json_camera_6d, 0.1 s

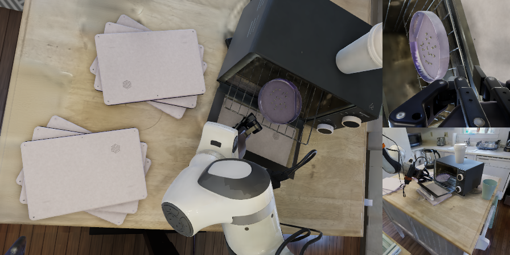R 142 -18 709, 49 -48 73, -62 40 68, 18. Camera 735, 26 -8 -96
{"arm": {"position": [0.142, -0.018, 0.709], "rotation": [0.616, 0.781, 0.103, -0.618, 0.399, 0.677], "gripper": 0.018}}

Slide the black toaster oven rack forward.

{"arm": {"position": [0.136, 0.001, 0.705], "rotation": [0.603, 0.791, 0.098, -0.619, 0.387, 0.683], "gripper": 0.000}}
